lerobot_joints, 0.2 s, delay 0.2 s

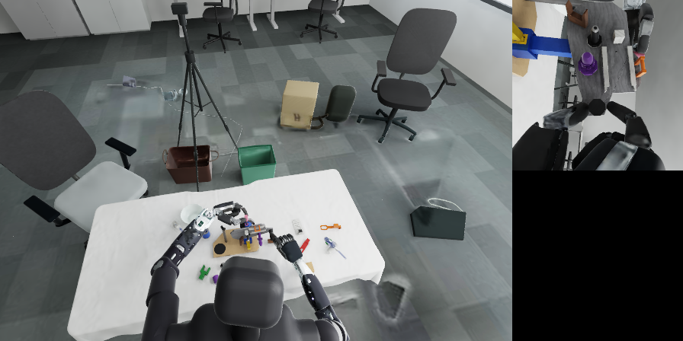R joints -18 -27 16 -97 76 -10 -35, 393 -120 171, 82 58 2, -7 7 99, 22, tips 17 19 127, 21 71 146, 6 38 86, -11 34 83, -29 33 81. L joints -71 20 -37 -48 30 -19 -40, 447 -11 241, -39 -88 -25, 91 -41 4, 14, tips -34 16 128, -32 64 144, -11 34 84, 6 36 82, 22 39 80. Camera -67 -34 1186, 63 -3 -78, -5 -100 0
{"right_j1.pos": -18.3, "right_j2.pos": -27.5, "right_j3.pos": 15.7, "right_j4.pos": -96.6, "right_j5.pos": 76.0, "right_j6.pos": -10.2, "right_j7.pos": -35.4, "right_grip.pos": 22, "right_thumb_x.pos": 16.8, "right_thumb_y.pos": 18.7, "right_thumb_z.pos": 127.2, "right_index_x.pos": 20.9, "right_index_y.pos": 71.1, "right_index_z.pos": 146.3, "right_middle_x.pos": 5.8, "right_middle_y.pos": 38.4, "right_middle_z.pos": 86.3, "right_ring_x.pos": -11.3, "right_ring_y.pos": 34.3, "right_ring_z.pos": 82.8, "right_little_x.pos": -28.6, "right_little_y.pos": 32.7, "right_little_z.pos": 80.8, "left_j1.pos": -71.2, "left_j2.pos": 19.7, "left_j3.pos": -36.7, "left_j4.pos": -48.3, "left_j5.pos": 30.0, "left_j6.pos": -19.3, "left_j7.pos": -39.8, "left_grip.pos": 14, "left_thumb_x.pos": -34.1, "left_thumb_y.pos": 16.1, "left_thumb_z.pos": 128.2, "left_index_x.pos": -31.9, "left_index_y.pos": 64.0, "left_index_z.pos": 143.7, "left_middle_x.pos": -11.5, "left_middle_y.pos": 34.4, "left_middle_z.pos": 84.4, "left_ring_x.pos": 6.1, "left_ring_y.pos": 36.2, "left_ring_z.pos": 82.3, "left_little_x.pos": 22.0, "left_little_y.pos": 38.5, "left_little_z.pos": 79.6}

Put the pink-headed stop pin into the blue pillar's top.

{"right_j1.pos": -18.3, "right_j2.pos": -27.5, "right_j3.pos": 15.7, "right_j4.pos": -96.6, "right_j5.pos": 76.0, "right_j6.pos": -10.2, "right_j7.pos": -35.4, "right_grip.pos": 28, "right_thumb_x.pos": 16.7, "right_thumb_y.pos": 19.5, "right_thumb_z.pos": 127.2, "right_index_x.pos": 20.9, "right_index_y.pos": 70.3, "right_index_z.pos": 146.1, "right_middle_x.pos": 5.8, "right_middle_y.pos": 38.4, "right_middle_z.pos": 86.3, "right_ring_x.pos": -11.3, "right_ring_y.pos": 34.3, "right_ring_z.pos": 82.8, "right_little_x.pos": -28.6, "right_little_y.pos": 32.7, "right_little_z.pos": 80.8, "left_j1.pos": -72.0, "left_j2.pos": 20.2, "left_j3.pos": -41.1, "left_j4.pos": -46.8, "left_j5.pos": 33.1, "left_j6.pos": -21.5, "left_j7.pos": -38.1, "left_grip.pos": 0, "left_thumb_x.pos": -34.1, "left_thumb_y.pos": 15.4, "left_thumb_z.pos": 128.3, "left_index_x.pos": -31.9, "left_index_y.pos": 64.0, "left_index_z.pos": 143.7, "left_middle_x.pos": -11.5, "left_middle_y.pos": 34.4, "left_middle_z.pos": 84.4, "left_ring_x.pos": 6.1, "left_ring_y.pos": 36.2, "left_ring_z.pos": 82.3, "left_little_x.pos": 22.0, "left_little_y.pos": 38.5, "left_little_z.pos": 79.6}
